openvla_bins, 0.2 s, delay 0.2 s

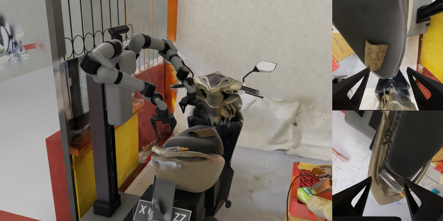R -11 113 1672, 5 94 35, 98 -12 18, 74. L 147 15 2033, -3 94 34, -85 -20 48, 89. Camera 1093, 0 -94 -34

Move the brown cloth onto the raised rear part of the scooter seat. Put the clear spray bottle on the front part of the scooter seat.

133 134 115 126 92 110 173 145 141 129 128 142 134 253
